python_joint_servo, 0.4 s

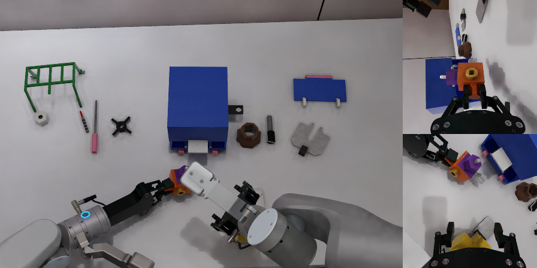R joints 95 46 -107 -122 108 45 -42, 430 -103 107, 53 21 -82, 69 -67 28, 60. L joints -53 49 88 -88 27 -15 9, 494 14 50, 46 -86 -23, -17 17 -97, 16. Camera 114 -25 1039, 45 -4 -89, -9 -100 0
right.servo_j([1.665, 0.800, -1.866, -2.128, 1.879, 0.781, -0.737])
right.gripper.move(0.060)
left.servo_j([-0.924, 0.862, 1.538, -1.532, 0.480, -0.268, 0.161])
left.gripper.move(0.016)

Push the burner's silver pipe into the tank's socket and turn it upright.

right.servo_j([1.872, 0.646, -2.071, -2.111, 1.541, 1.037, -0.329])
left.servo_j([-0.924, 0.862, 1.538, -1.531, 0.480, -0.269, 0.162])
left.gripper.move(0.000)
